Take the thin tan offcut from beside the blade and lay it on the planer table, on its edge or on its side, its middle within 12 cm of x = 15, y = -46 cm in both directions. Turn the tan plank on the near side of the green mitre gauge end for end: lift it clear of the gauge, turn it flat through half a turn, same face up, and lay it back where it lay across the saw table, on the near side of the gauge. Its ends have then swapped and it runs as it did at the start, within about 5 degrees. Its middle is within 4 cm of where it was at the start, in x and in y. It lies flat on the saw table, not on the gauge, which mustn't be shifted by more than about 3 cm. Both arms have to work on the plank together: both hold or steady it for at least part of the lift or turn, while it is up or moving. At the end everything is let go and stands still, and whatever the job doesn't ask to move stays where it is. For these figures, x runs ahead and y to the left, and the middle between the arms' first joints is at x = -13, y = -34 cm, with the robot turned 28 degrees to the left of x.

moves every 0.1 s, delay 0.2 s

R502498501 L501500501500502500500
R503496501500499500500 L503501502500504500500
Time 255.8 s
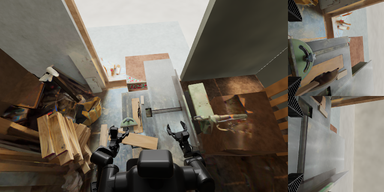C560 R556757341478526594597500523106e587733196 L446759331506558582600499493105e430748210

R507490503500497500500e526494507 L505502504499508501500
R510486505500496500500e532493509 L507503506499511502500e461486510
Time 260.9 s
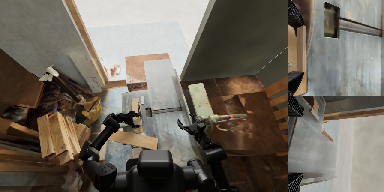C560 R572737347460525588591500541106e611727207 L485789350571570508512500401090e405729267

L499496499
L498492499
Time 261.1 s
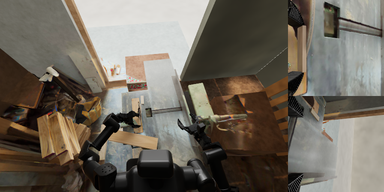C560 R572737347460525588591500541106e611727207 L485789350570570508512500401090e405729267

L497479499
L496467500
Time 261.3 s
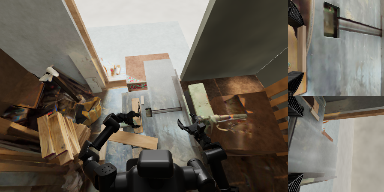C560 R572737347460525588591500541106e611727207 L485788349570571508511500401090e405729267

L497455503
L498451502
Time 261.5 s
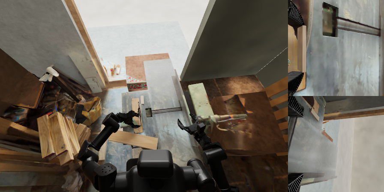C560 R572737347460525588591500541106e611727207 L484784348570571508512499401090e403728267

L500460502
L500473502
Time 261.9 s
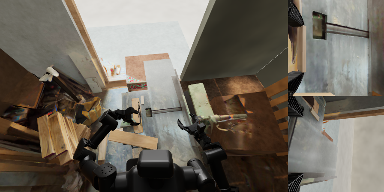C560 R572737347460525588591500541106e611727207 L484768349570570508512500401090e400723269

hold
hold
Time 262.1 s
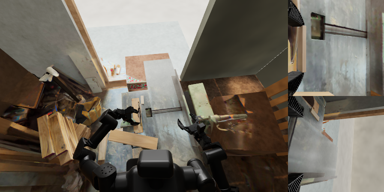C560 R572737347460525588591500541106e611727207 L484766349570570508512500401090e400723269

L506499495
L513499491
L523500484
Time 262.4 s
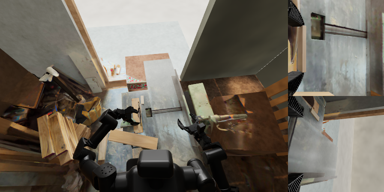C560 R572737347460525588591500541106e611727207 L484766349570571508512500401090e400723269

L529500479
L530500478499502500490
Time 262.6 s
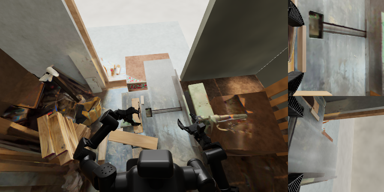C560 R572737347460525588591500541106e611727207 L487765347570571509512501401090e401723269

L530501479
L531501479
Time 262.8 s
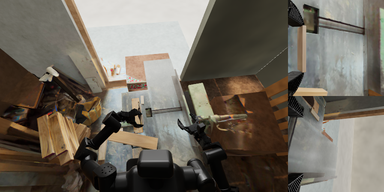C560 R572737347460525588591500541106e611727207 L491765344570571509512500401090e402725269

L531500477
L521500484
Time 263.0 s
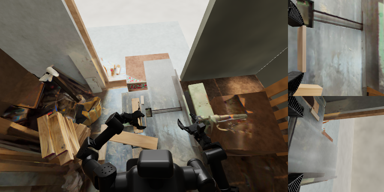C560 R572737347460525588591500541106e611727207 L499766339570571508511500401090e404727270

L521501485
L525502483
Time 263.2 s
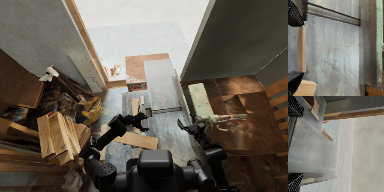C560 R572737347460525588591500541106e611727207 L505765335570571508511500401090e407729271

L532501476500502499490
L521501484
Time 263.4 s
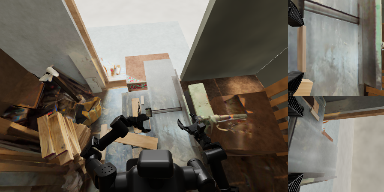C560 R572737347460525588591500541106e611727207 L509766333570571508511500401090e409730271

L521503485
L525506483
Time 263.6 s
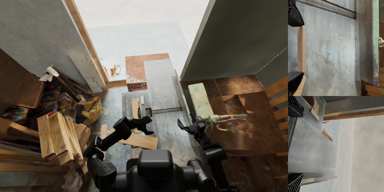C560 R572737347460525588591500541106e611727207 L515766329571570507510500401090e412732272

L532506476
L520504484
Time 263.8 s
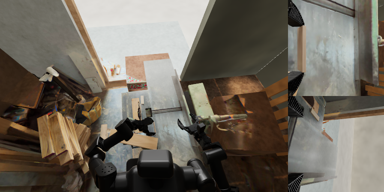C560 R572737347460525588591500541106e611727207 L519766327570571508511501401090e414734272

L520505485
L525508484
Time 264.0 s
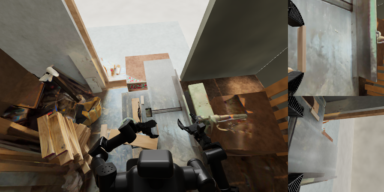C560 R572737347460525588591500541106e611727207 L525767322571570507510500400090e418736272

L531508476499502500490
L520505484
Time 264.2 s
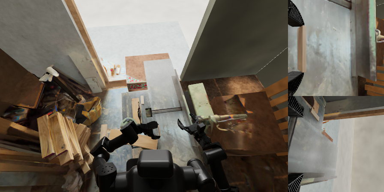C560 R572737347460525588591500541106e611727207 L529769320570571508511501401090e421738272

L520506485
L525508483
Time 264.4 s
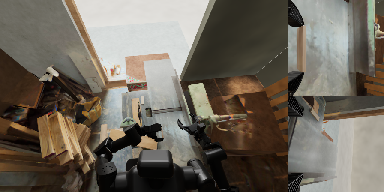C560 R572737347460525588591500541106e611727207 L535770316571571506509500400090e426740273

L531509476
L519506485
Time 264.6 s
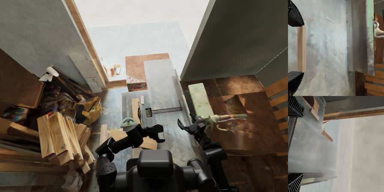C560 R572737347460525588591500541106e611727207 L539771314570571507509501400090e429741273

L519509485
L524512484
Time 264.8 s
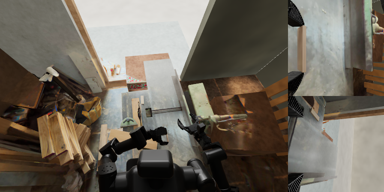C560 R572737347460525588591500541106e611727207 L544772310571570506509500400090e434743272

L527513477e519505498
L521521482e511504496
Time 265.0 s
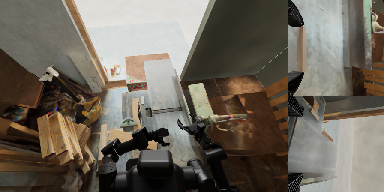C560 R572737347460525588591500541106e611727207 L548774308571570507509501400090e437744271

L518528487
L511522490
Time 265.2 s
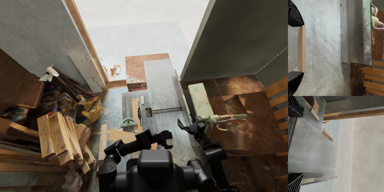C560 R572737347460525588591500541106e611727207 L554777304571570507509500400090e440746270

L506520493
L505522497
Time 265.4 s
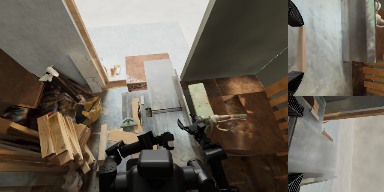C560 R572737347460525588591500541106e611727207 L557782302571570507509500400090e441746269

L502519496
L499511497
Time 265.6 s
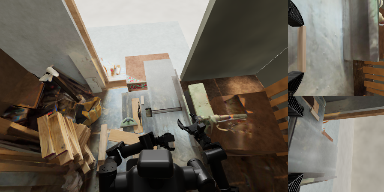C560 R572737347460525588591500541106e611727207 L559785301571570507509500400090e442747268

L499504500500501500516
L499503500500501501516e498497505
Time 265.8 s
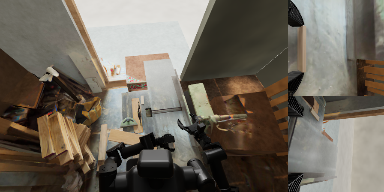C560 R572737347460525588591500541106e611727207 L559788300571570506509500400090e442748267

L499501501500500501513
L499500502500500500507
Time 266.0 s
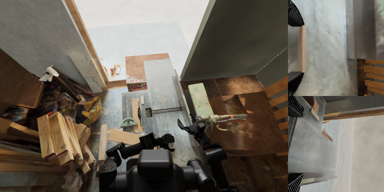C560 R572737347460525588591500541106e611727207 L559789300571570506508500400094e441747267

L498493500
L497485500
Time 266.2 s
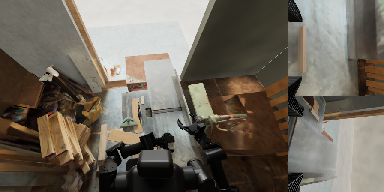C560 R572737347460525588591500541106e611727207 L559789300571571506508500400105e441747268

L496476501
L496471501
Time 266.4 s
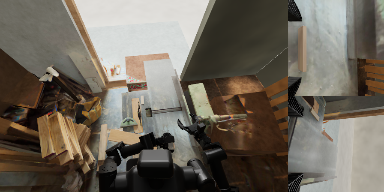C560 R572737347460525588591500541106e611727207 L558788300570571505508499400106e441747268

L497473502
L498477501e501494512
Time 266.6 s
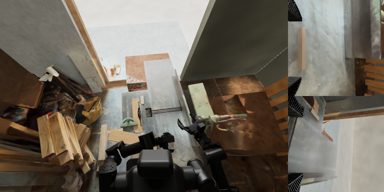C560 R572737347460525588591500541106e611727207 L557783300570571505508499400106e441746269

L499488501e499495509
L499495504
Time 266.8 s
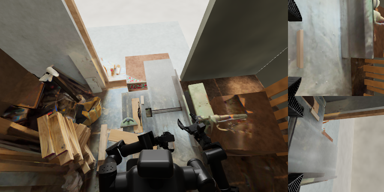C560 R572737347460525588591500541106e611727207 L557778299570571505508499400106e442746271

L499500502
hold
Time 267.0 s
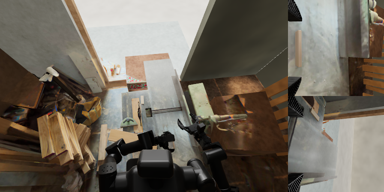C560 R572737347460525588591500541106e611727207 L557776300571570505508500400106e442745273

L493498502501500502500
L488495502501500503500
R495502497499497499500 L478489504502501504500
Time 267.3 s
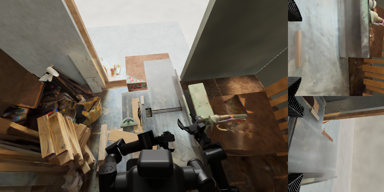C560 R572737347460525588591500541106e611727207 L557776300571570505508500400106e442745273

R490504494499496499500 L470486505502501506500
R493504495 L479489506502500504500
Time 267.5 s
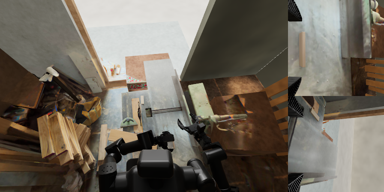C560 R572737347460525588591500541106e611727207 L554775300569572506508500400106e441744273

R486506492500495498500 L481488505502501504500e490488514
R480508488500492497500 L471488504502502506500e480473528
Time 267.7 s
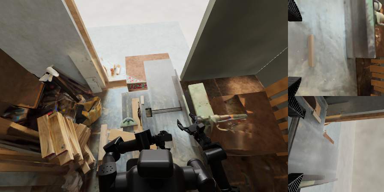C560 R570738346458527587590499544106e612726207 L547772301565575506507502400106e439742276

R476510485499492498500 L466483512504501507500
R474512483499491497500 L465485514504500507500
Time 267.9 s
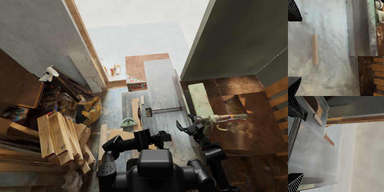C560 R567739345455527585588497547106e612725206 L543770299563578505505502400106e436738280

R470513480500489496500 L466488514504500507500
R469514479499489496500 L466491510503501508500e477464519
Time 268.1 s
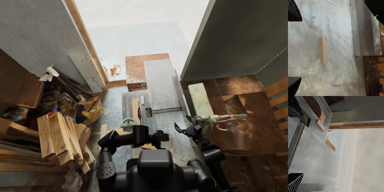C560 R563741342451528582585496552106e613723205 L536767300559580505503504400106e431731286

R479510486499493498500 L478494508503501505500e484472514
R479509487499493498500 L478498508503500505500
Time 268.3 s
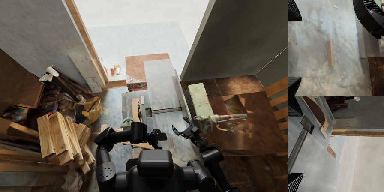C560 R557744338446530578581493559106e614721205 L529765302555583506502506400106e426725290

R474512483499490497500e512490505 L470501504502501507500
R469513480499489497500e514489507 L466500506503502508500e479471506
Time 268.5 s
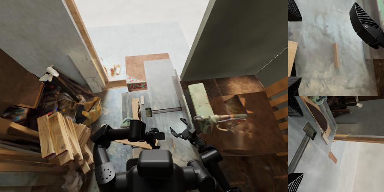C560 R553746335443532576578492563106e615720205 L525764303552585508502508400106e423719292

R480510486499493498500 L477500505502501506500e483472507
R480510486499493498500 L477503505502501506500
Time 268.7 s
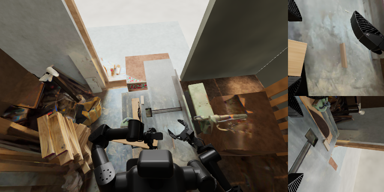C560 R547748331438533571573490568106e617718206 L518765304548588508500509400106e420716293

R474511483500490496500 L470506505503502507500
R469513479500489496500 L464507506503502509500
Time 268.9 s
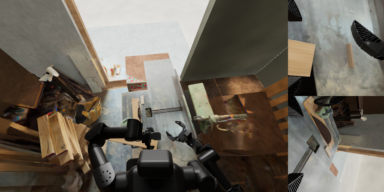C560 R544750329435535568569489571106e619717207 L514765304544589509499510401106e416711294

R478508486500493498500 L477504503502501506500e486475501
R479507487499493498500 L477504504502501505500e486472501
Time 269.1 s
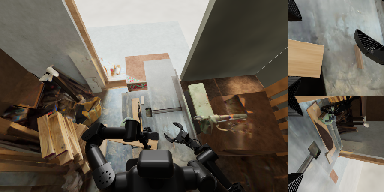C560 R538753325432537563563487576106e621716209 L507766305539592510497512401106e413707293

R474510484500490497500 L468506506503501508500
R470512481500489497500 L463507506503501509500
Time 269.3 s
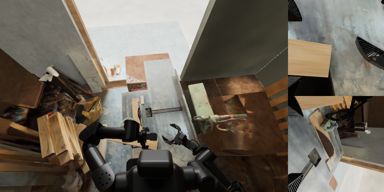C560 R535755322430538560560486579106e622716210 L504767305537593510496513401106e410704293

R480508487499493498500 L478504503502502505500e489478498
R480508488499493497500 L477504504502501506500e490475498
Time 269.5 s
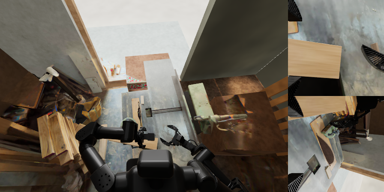C560 R529757318426540554553484583106e624716214 L496768307530595512494514401106e406698292

R474510484500491496500 L469505505502501508500
R469511481500489497500 L464506505503502509500
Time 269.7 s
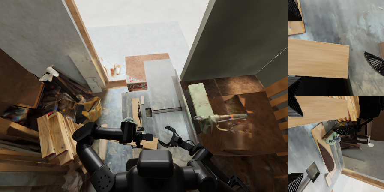C560 R525760316424542550548484586106e625716217 L491769307527595513492515401106e404694291

R479506487500493498500 L476504503502501506500
R482510488500492497500 L478508501501501506500e495481498
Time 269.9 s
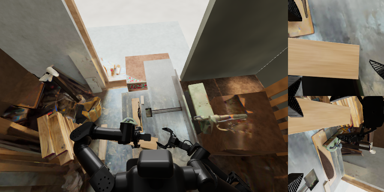C560 R521762313423544546544483588106e626717220 L486770308523596513491516402106e403691291

R479513487500491497500e502508522 L476510503502502507500e496479499
R480514487499491497500 L474510505503501507500
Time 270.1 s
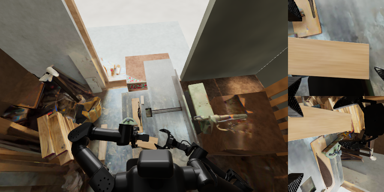C560 R516764309421546541537482591106e627718225 L480772308518597515489517402106e401687290

R486509491500494498500 L483507502501501505500
R490509495500495498500 L488508500500501504500
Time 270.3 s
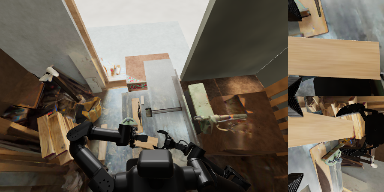C560 R512766307420547537532482593106e627719228 L476773309514598516487518402106e400684290

R491511495500495498500 L491508502502501503500e504489504
R493509497500496499500 L492508501501500503500e506488506
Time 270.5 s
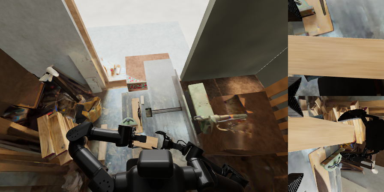C560 R509769304419549532526481595106e627721231 L472775310510598517486518403106e400683289

R494507497500497499500 L492506502501500504500
R495506498500498499500 L494505502
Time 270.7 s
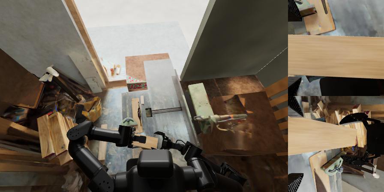C560 R508771303419550529523481596106e626723233 L470777310508598518485519403106e400681290

R496504498 L496504499
R498505499500498500500 L498505499500500501500e505491504
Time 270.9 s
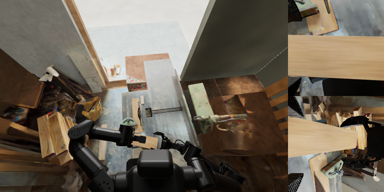C560 R507772303419551528521481596106e626723233 L469778310506598519484519403106e401680291

R498506500 L499505500e508490507
R499507501500498499500 L498505502501501502500
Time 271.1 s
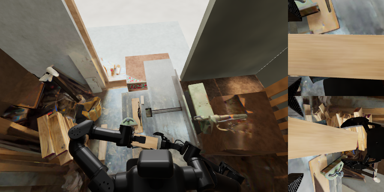C560 R506773302418551527520481596106e625724234 L469779310505598518484519403106e401680291

R499504500 L498505501
L499503500
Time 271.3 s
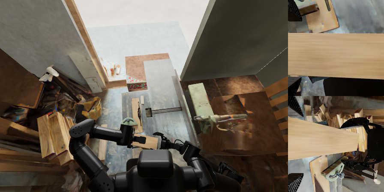C560 R506775302418552525518481597106e625725234 L469780310505598519483519403106e403678292

Le503497503
Le503497503
